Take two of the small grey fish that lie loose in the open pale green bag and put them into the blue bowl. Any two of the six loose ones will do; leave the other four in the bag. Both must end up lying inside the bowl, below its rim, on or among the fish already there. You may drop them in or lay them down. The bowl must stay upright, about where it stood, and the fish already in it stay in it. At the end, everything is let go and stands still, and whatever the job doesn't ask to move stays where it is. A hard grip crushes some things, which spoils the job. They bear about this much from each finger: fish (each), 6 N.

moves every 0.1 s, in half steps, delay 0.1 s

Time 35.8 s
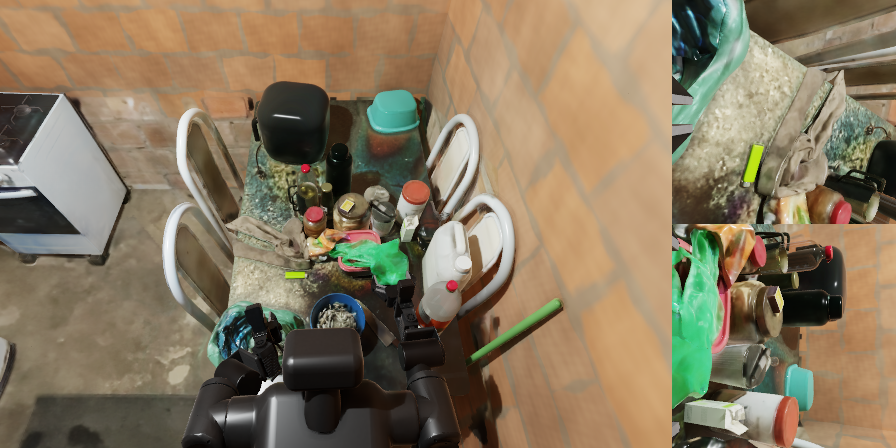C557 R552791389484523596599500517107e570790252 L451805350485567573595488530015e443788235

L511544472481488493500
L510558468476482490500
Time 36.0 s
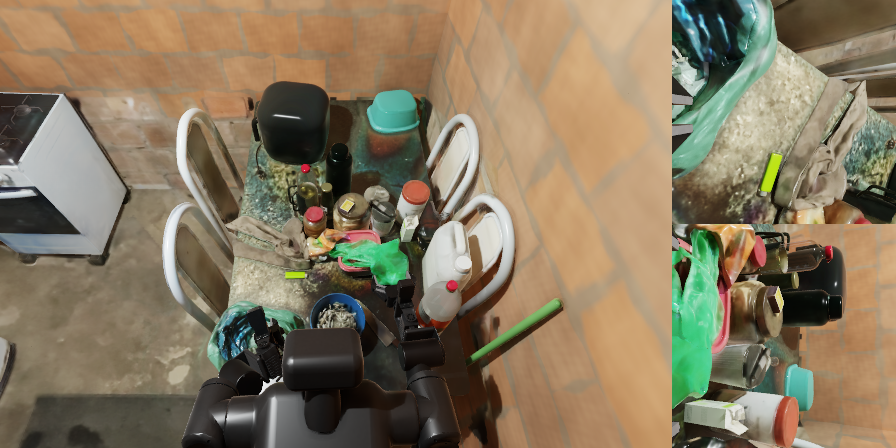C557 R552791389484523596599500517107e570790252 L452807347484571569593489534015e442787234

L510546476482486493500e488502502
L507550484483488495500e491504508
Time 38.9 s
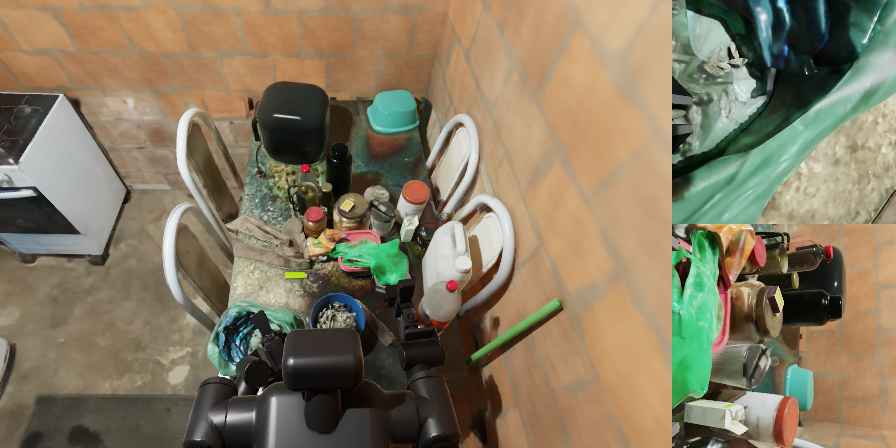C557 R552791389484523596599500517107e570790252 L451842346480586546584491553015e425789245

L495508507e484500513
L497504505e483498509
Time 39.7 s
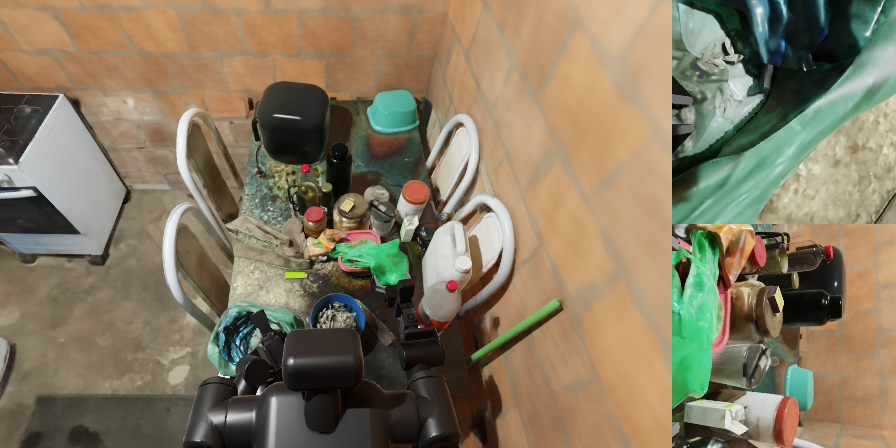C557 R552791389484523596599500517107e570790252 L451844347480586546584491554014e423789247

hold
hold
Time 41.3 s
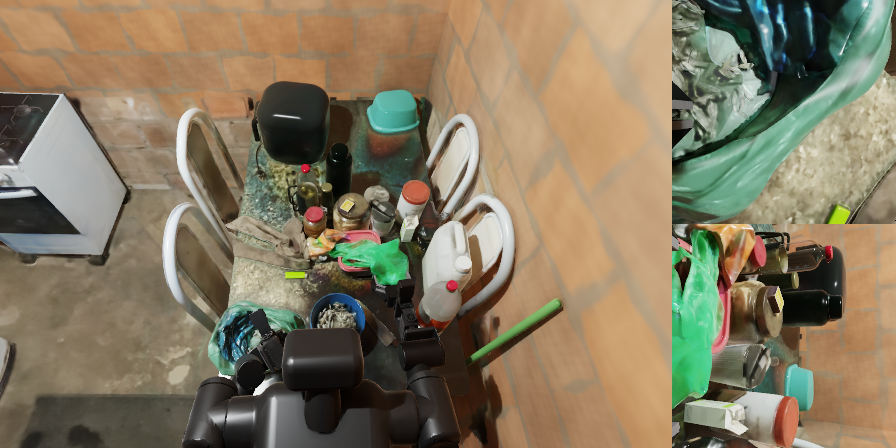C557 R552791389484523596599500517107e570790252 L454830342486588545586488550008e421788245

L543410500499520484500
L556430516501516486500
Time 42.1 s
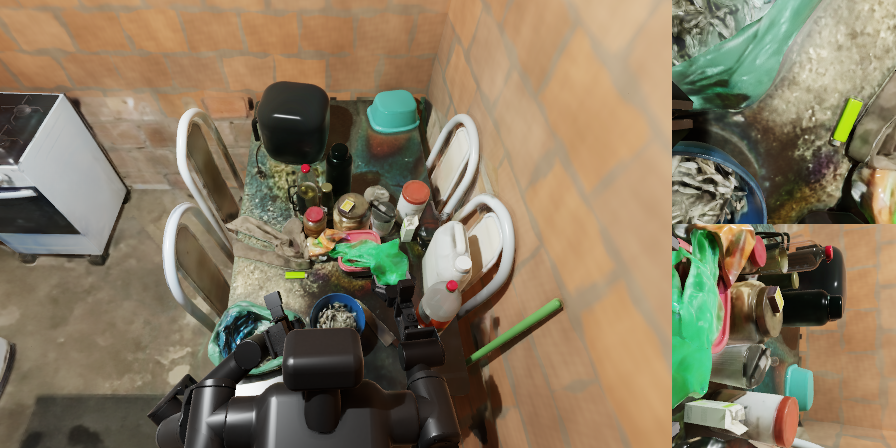C557 R552791389484523596599500517107e570790252 L475813346512589543591473531008e404783271

L574492527500514488500
L574494527500514488500
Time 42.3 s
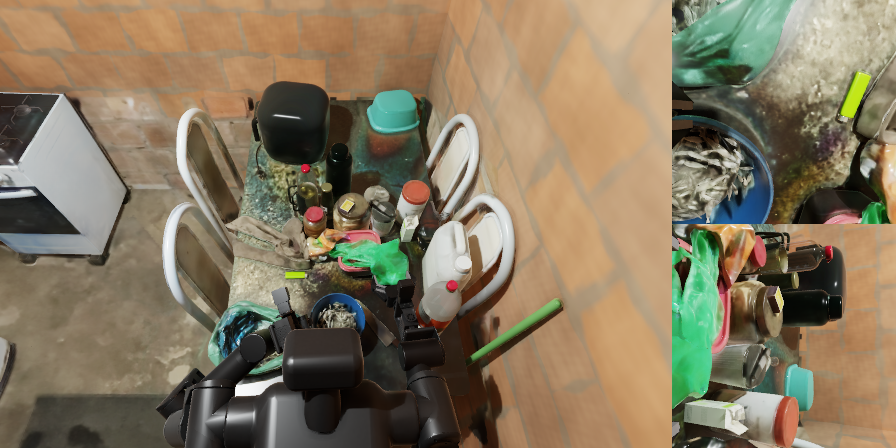C557 R552791389484523596599500517107e570790252 L484812349519589541591469526008e409785277

L567510524500514488500e519498549
L564526525500514488500e512494545
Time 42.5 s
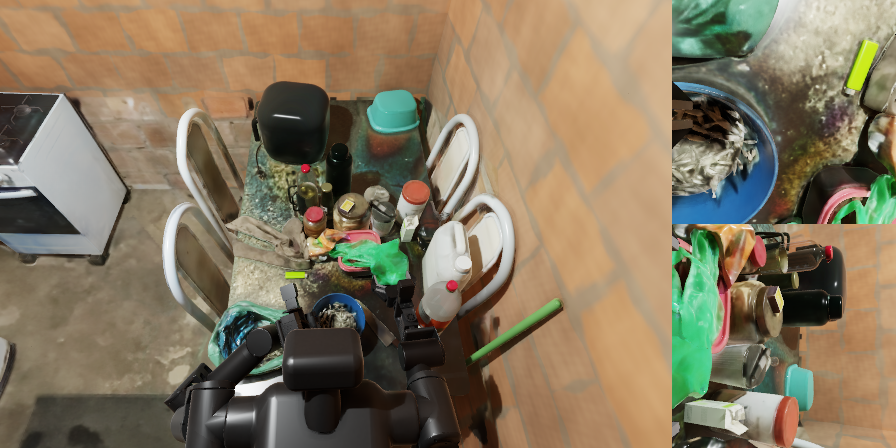C557 R552791389484523596599500517107e570790252 L491812351525588540591464521008e412786281

L553532521499512492500
L535520512499508494500
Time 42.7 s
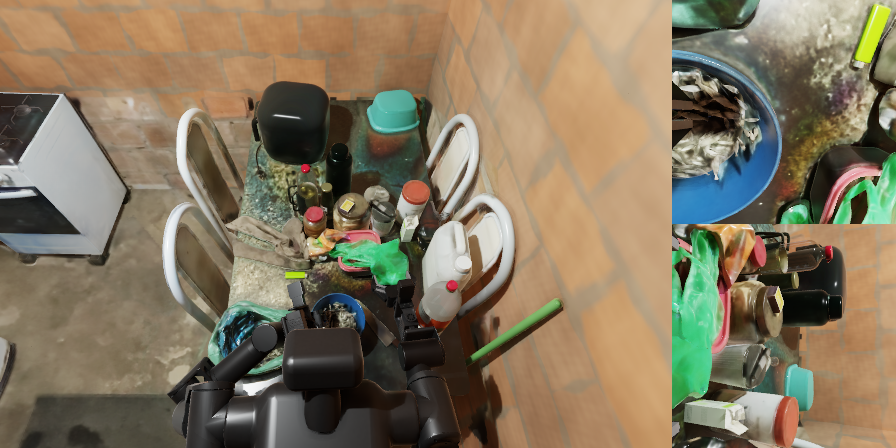C557 R552791389484523596599500517107e570790252 L497815354531587538590461517008e413785284

L526520508
L522526508
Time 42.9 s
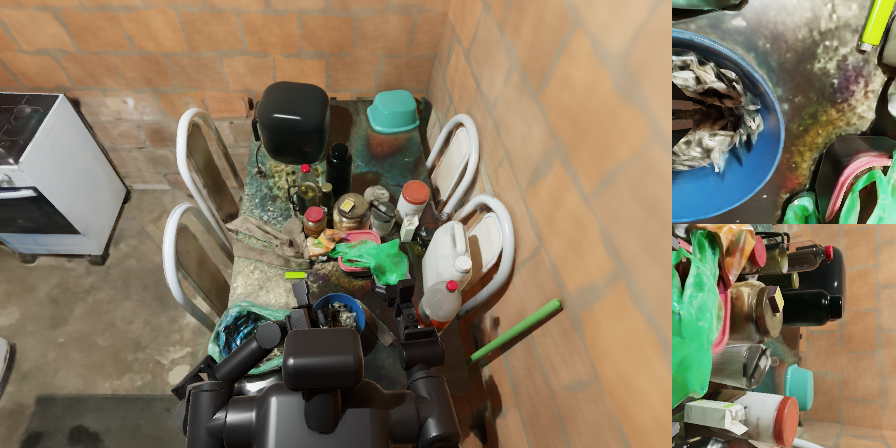C557 R552791389484523596599500517107e570790252 L500817355533587537590459515008e415786286

L521526506e511500516
L517520505e507498515
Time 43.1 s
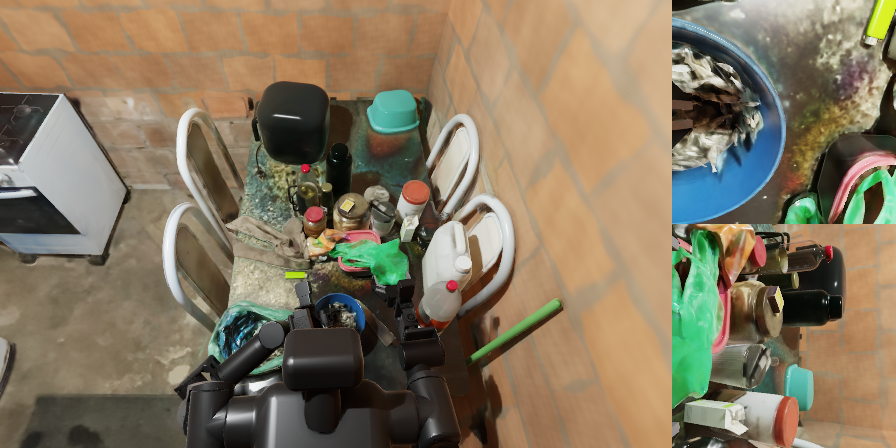C557 R552791389484523596599500517107e570790252 L503820355534587537590459515008e416786286

L511516506
L511514506
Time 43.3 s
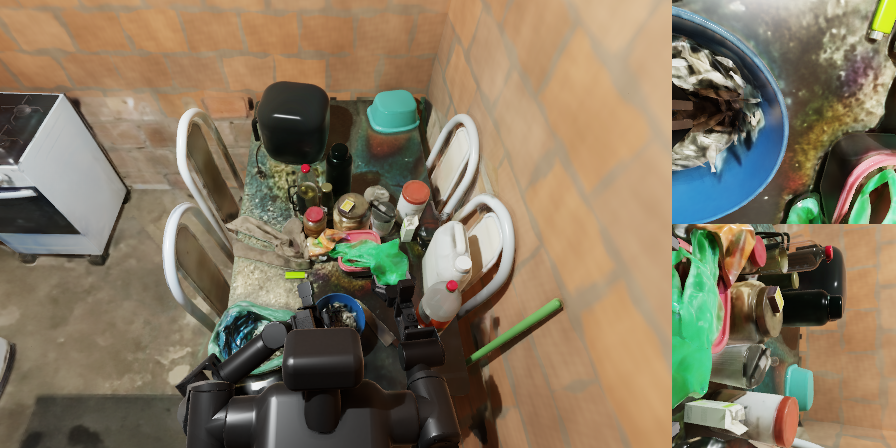C557 R552791389484523596599500517107e570790252 L504822356533587537590459515008e416786287

L511512506
L511512504
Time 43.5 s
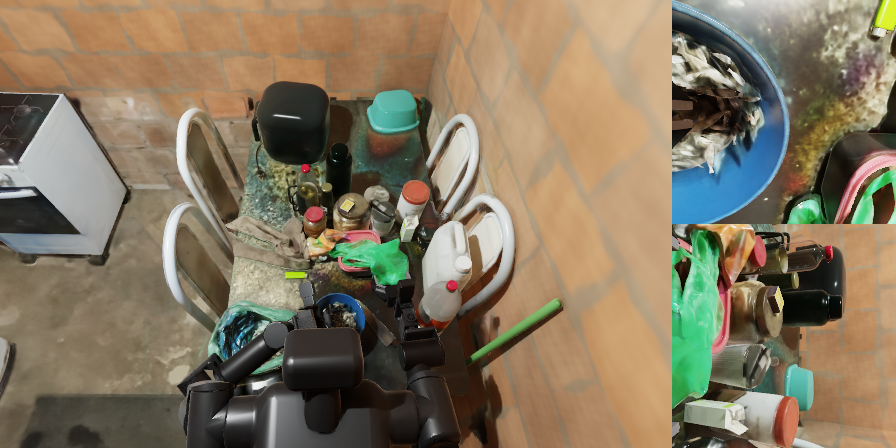C557 R552791389484523596599500517107e570790252 L505824356533587537590459515008e417786288

L511512504
L511510504
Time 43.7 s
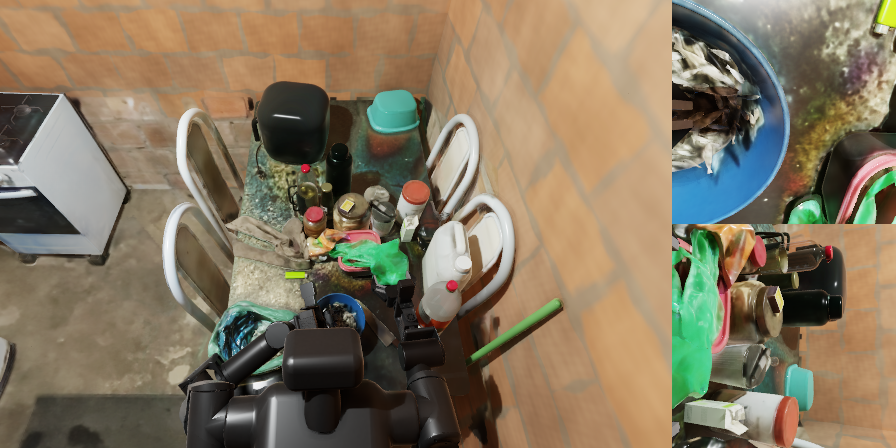C557 R552791389484523596599500517107e570790252 L506825357533587537590459515008e418786288

L507506503
Le497496509
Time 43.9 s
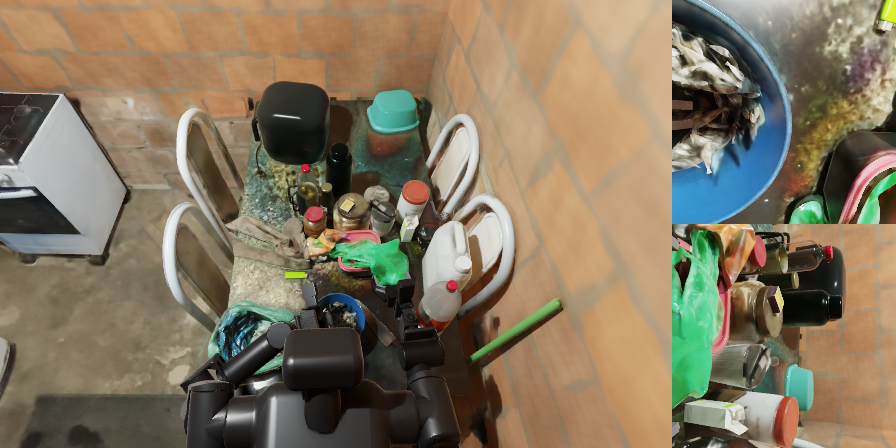C557 R552791389484523596599500517107e570790252 L507826357533587537590459515008e419786288

Le496496509
hold
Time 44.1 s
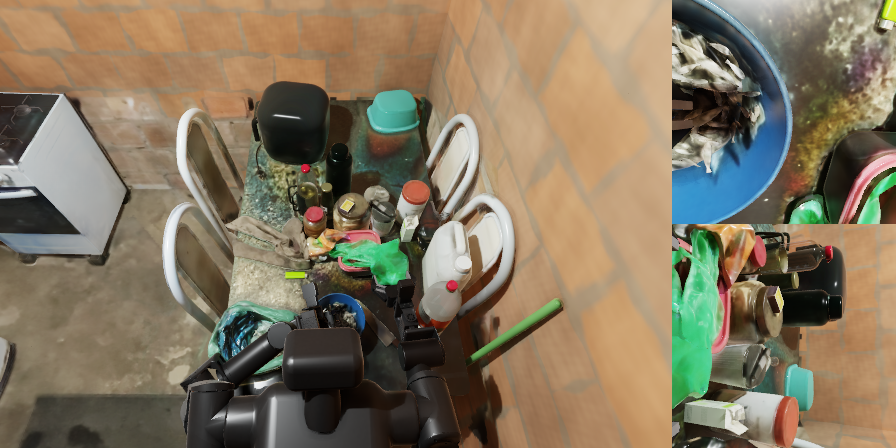C557 R552791389484523596599500517107e570790252 L507826357533587537590459515008e418786289

hold
hold
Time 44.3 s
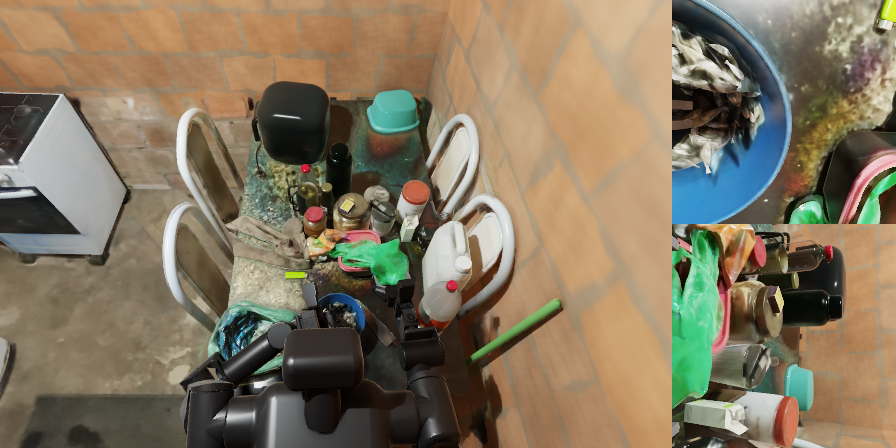C557 R552791389484523596599500517107e570790252 L507826357533587537590459515008e418786289

hold
L500500500500500500507
L500500500498500500507
L500500500498500500505
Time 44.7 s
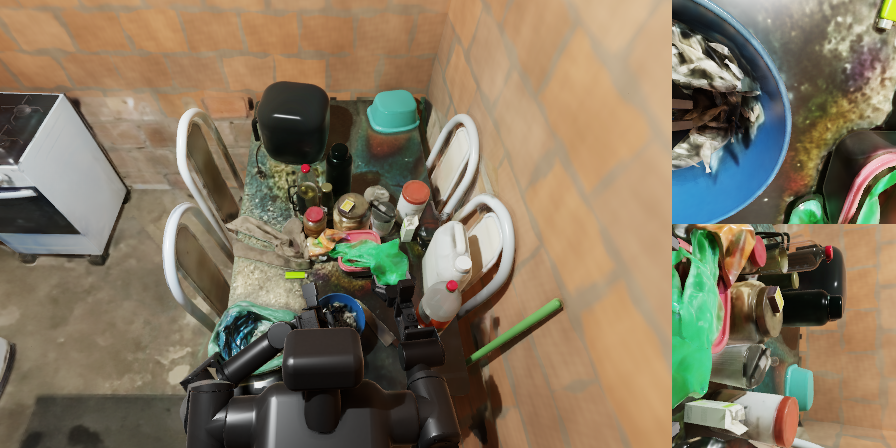C557 R552791389484523596599500517107e570790252 L507826357533587537590459515011e418786289

hold
hold
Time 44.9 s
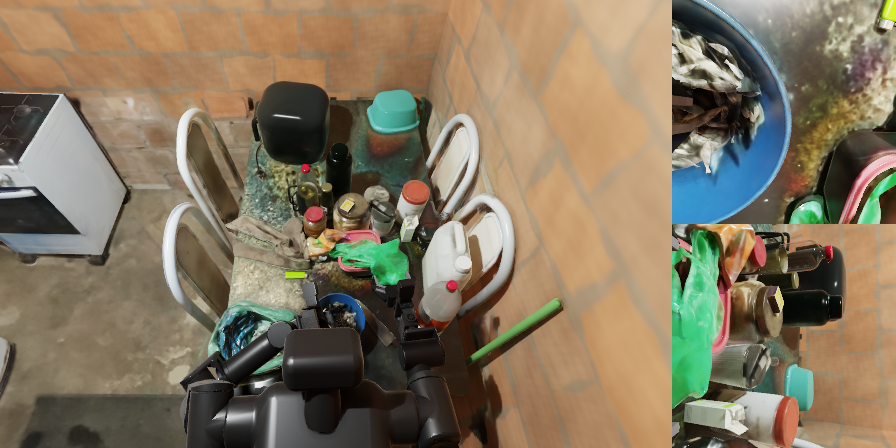C557 R552791389484523596599500517107e570790252 L507826357533587537590459515014e418786289

hold
hold
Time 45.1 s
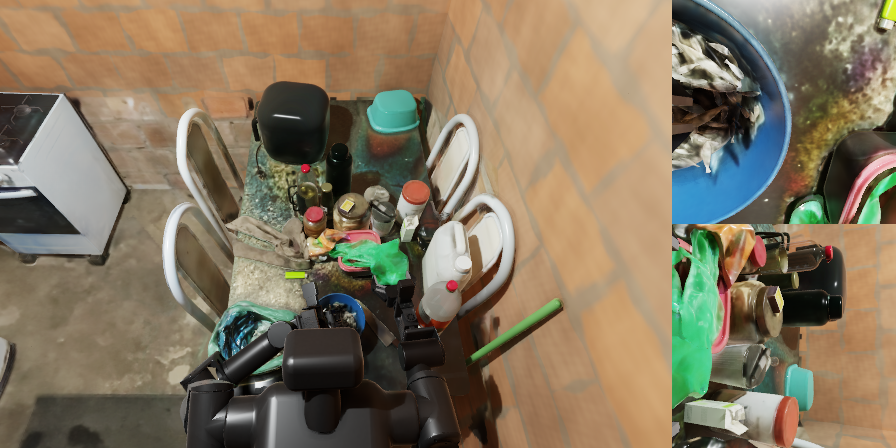C557 R552791389484523596599500517107e570790252 L507826357533587537590459515014e418786289

L481474495501498504500
L462446491499496508500
L438430485499494514500
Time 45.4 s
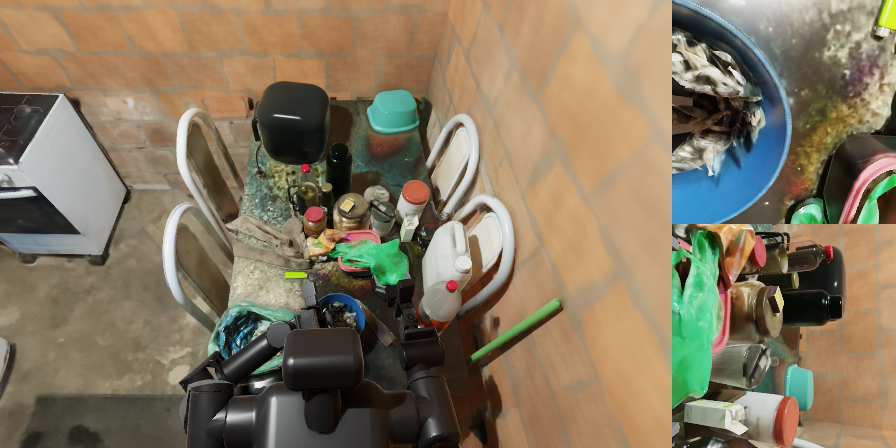C557 R552791389484523596599500517107e570790252 L504823356531588536591462516014e417786289

L423430479496490521500
L423454479498490521500
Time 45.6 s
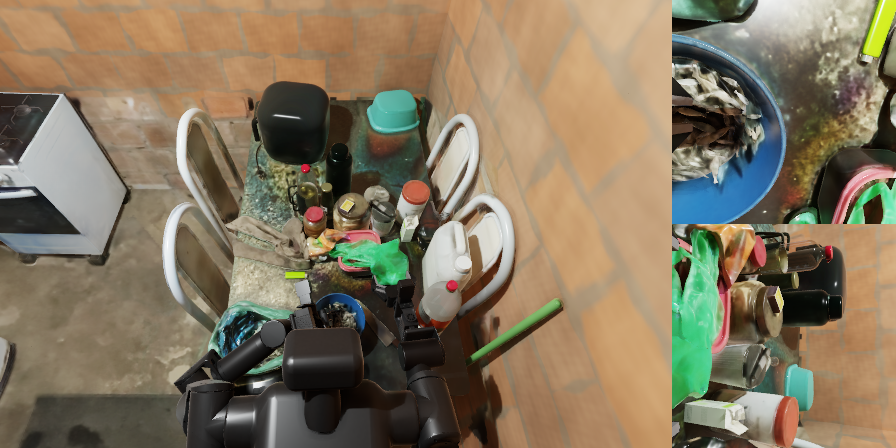C557 R552791389484523596599500517107e570790252 L499818354526590536592466518014e415785289

L429480478500494520500
L424494475500496520500
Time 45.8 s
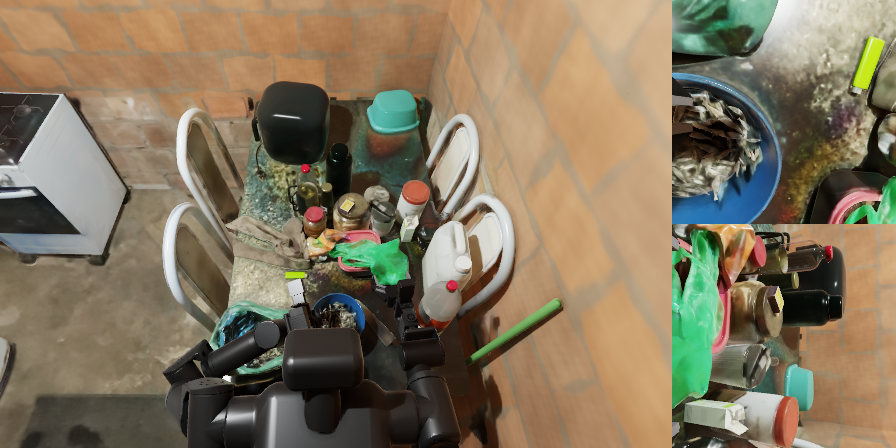C557 R552791389484523596599500517107e570790252 L490813351517592534594474524014e405777295

L452494491503500514500
L455500486500498512500e462444527
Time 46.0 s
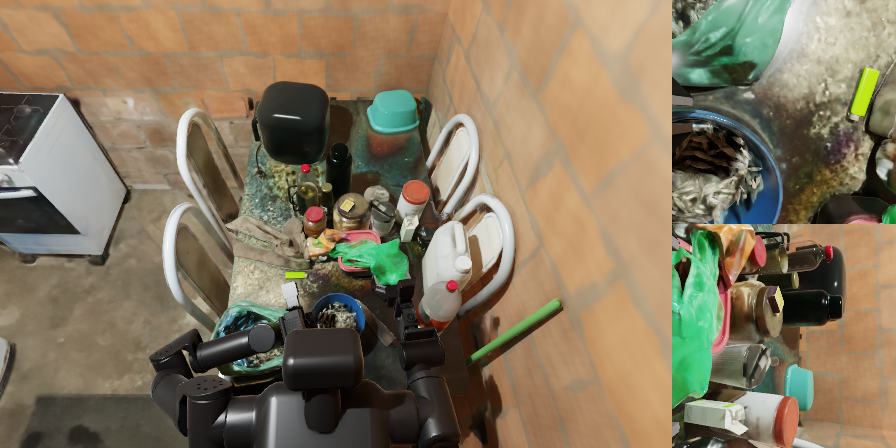C557 R552791389484523596599500517107e570790252 L484812349510593534595480525014e398769300

L443506476497494515500e459432530
L428506474497494519500
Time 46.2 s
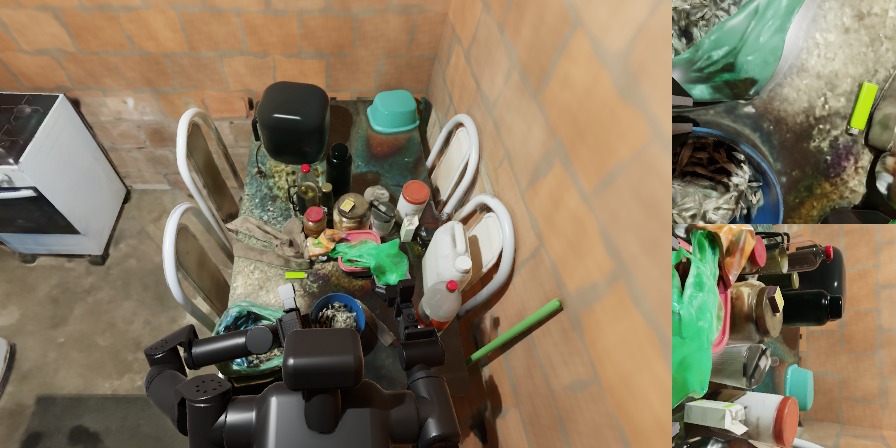C557 R552791389484523596599500517107e570790252 L481813347508594534595483526014e395765302

L455502488500498512500
L456506484498498513500e480454516
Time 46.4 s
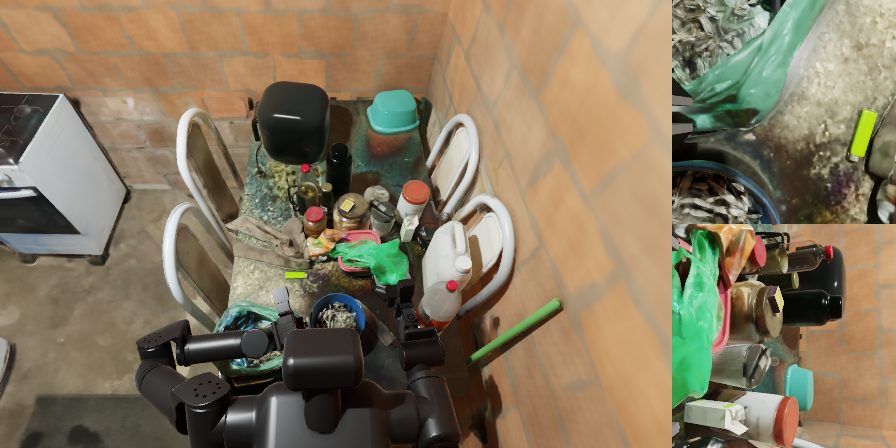C557 R552791389484523596599500517107e570790252 L473814344500595533595490529014e391758304

L445512475497494515500e478442522
L432512474497494519500
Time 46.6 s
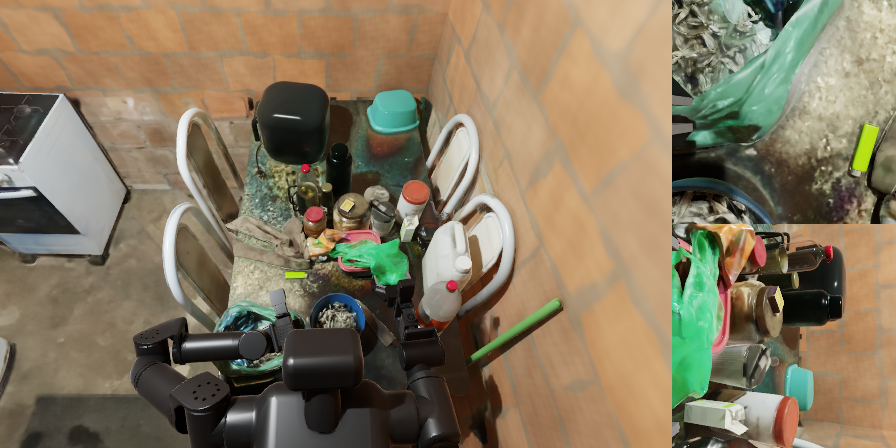C557 R552791389484523596599500517107e570790252 L469815342495595531595495531014e389753305

L457504486500496512500
L469524487500496512500
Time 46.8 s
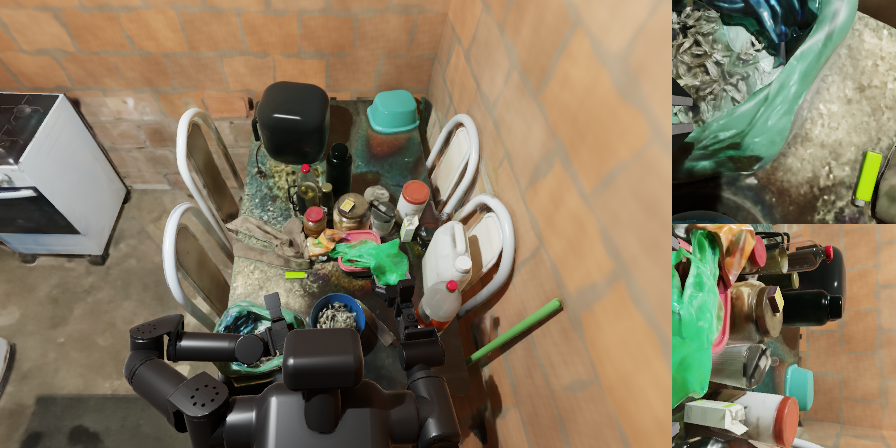C557 R552791389484523596599500517107e570790252 L463816340490595530595499532014e387749307

L468546481499494514500
L463556476495496517500
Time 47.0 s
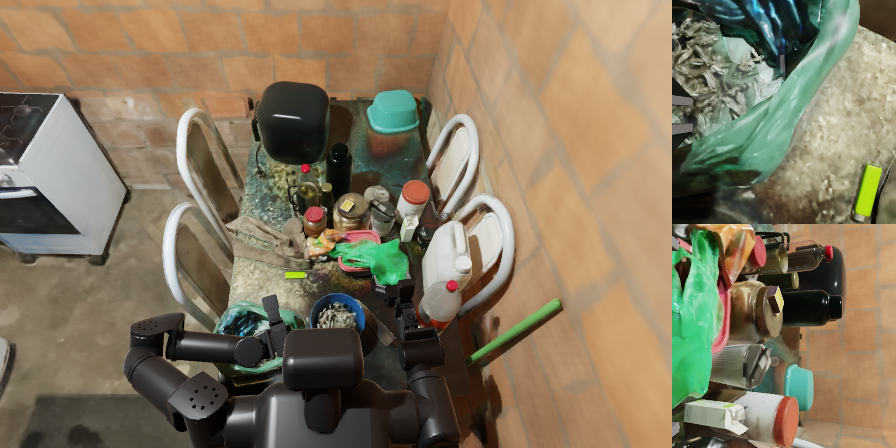C557 R552791389484523596599500517107e570790252 L460819338485594530594504535014e387747309

L477534486496498511500
L491530494
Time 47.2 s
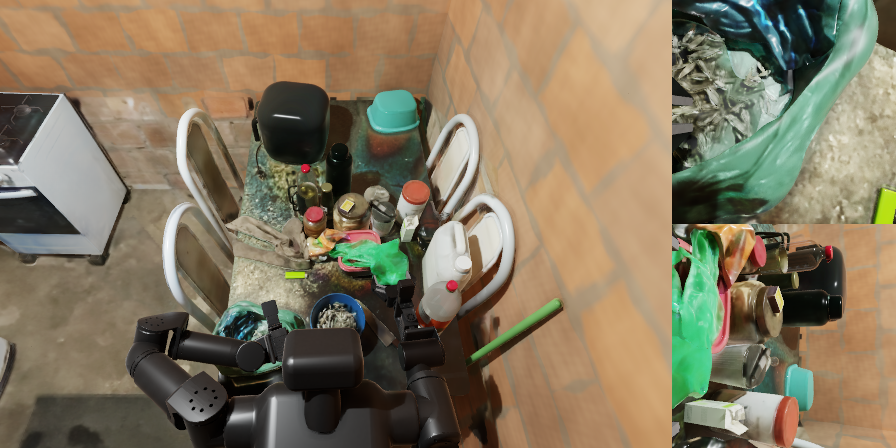C557 R552791389484523596599500517107e570790252 L456824336479594528593510536014e388747310

L499534496e513500516
L498536490e515500518
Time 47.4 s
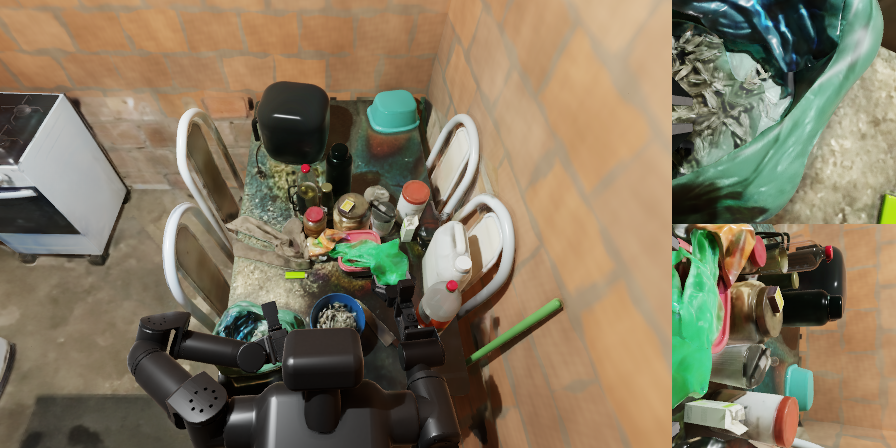C557 R552791389484523596599500517107e570790252 L456827336479594528593510536014e389747311

L499528494
L500522498
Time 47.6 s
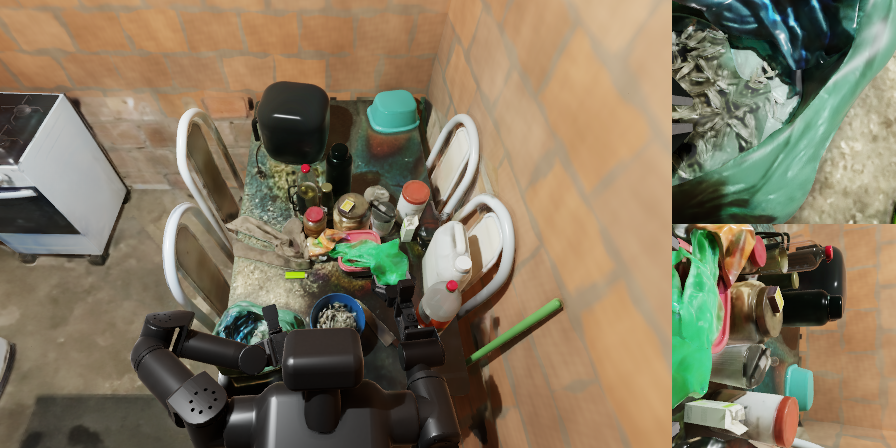C557 R552791389484523596599500517107e570790252 L456830335478594528593511536014e391747313

L499518496
L499518494
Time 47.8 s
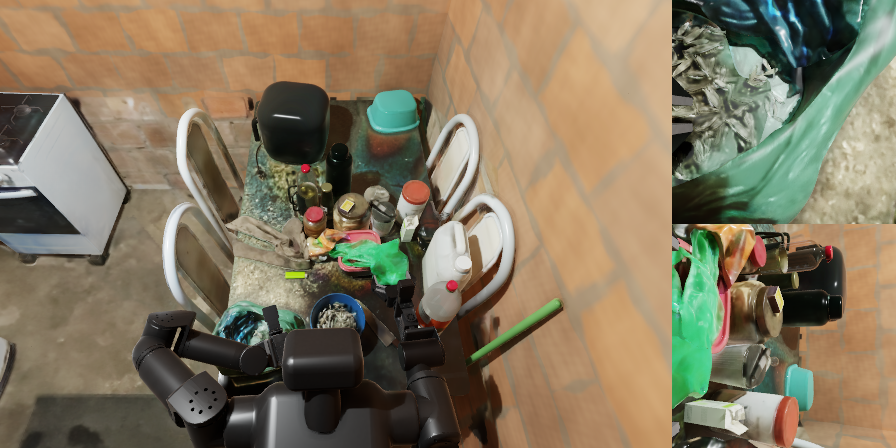C557 R552791389484523596599500517107e570790252 L456832335478593528593511536014e391748313

L499518494e513494518
L499516494e516490521
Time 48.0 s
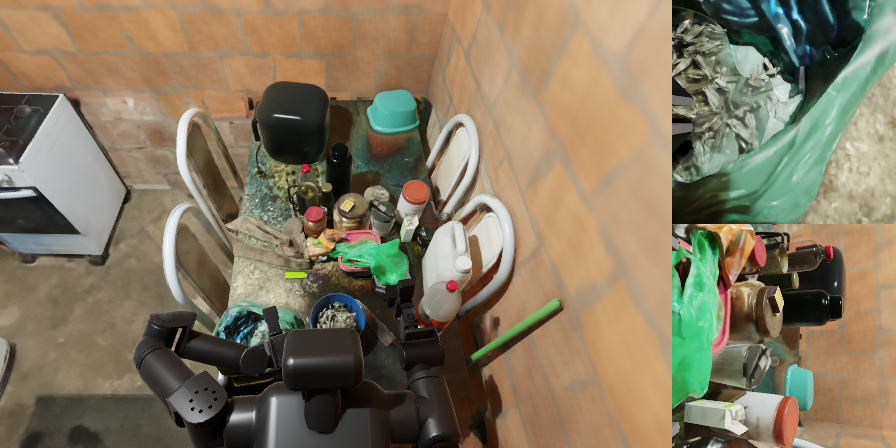C557 R552791389484523596599500517107e570790252 L456834335479594528593510536014e392748314

L500512500
L500508502
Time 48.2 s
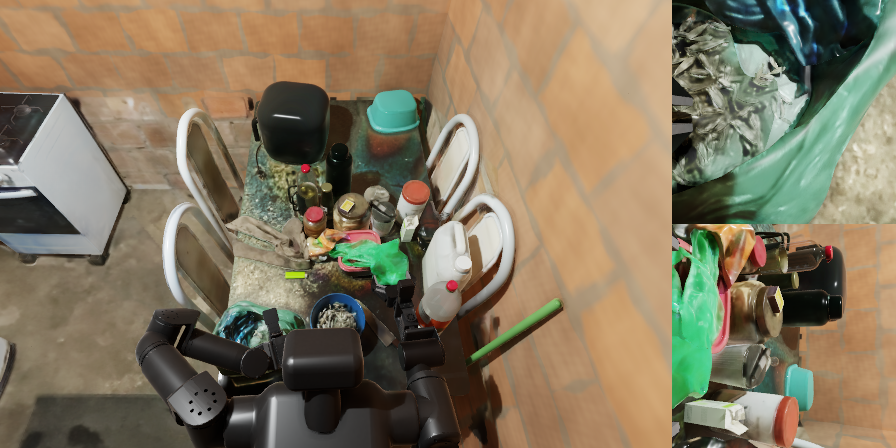C557 R552791389484523596599500517107e570790252 L455835334479594528593511536014e393747315

L500504498
L499502496e505496507
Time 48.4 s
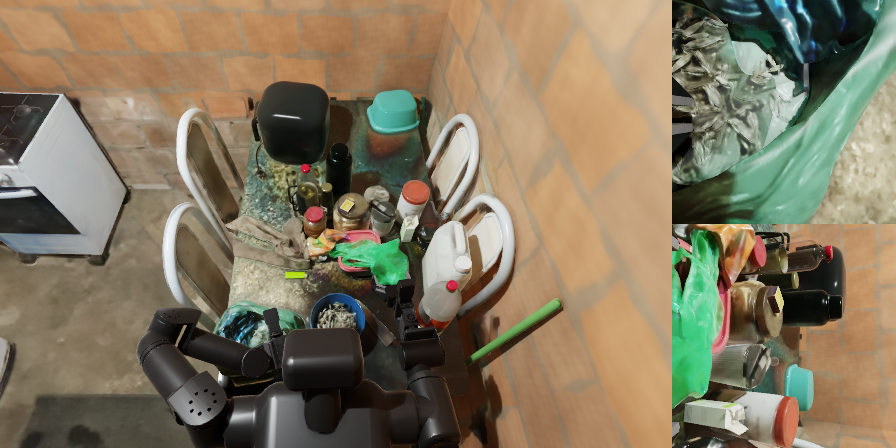C557 R552791389484523596599500517107e570790252 L456836335478593528593511536014e394747316

Le505496507
hold
